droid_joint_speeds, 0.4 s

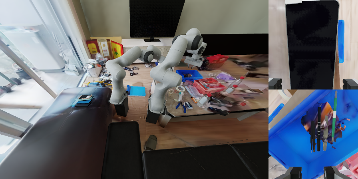R joints -22 40 -16 -85 7 107 30, 538 -592 176, -25 12 -96, -41 -91 0, 28. L joints -40 67 -9 -59 5 132 -105, 553 -353 40, 3 -14 -99, 97 24 0, 78. Camera -597 -104 760, 68 16 -72, 24 -97 0

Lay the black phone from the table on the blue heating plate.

[0.00, 0.00, 0.00, 0.00, 0.00, 0.00, 0.00, 0.64, -0.06, 0.25, 0.02, 0.36, -0.01, -0.11, -0.01, 0.00]
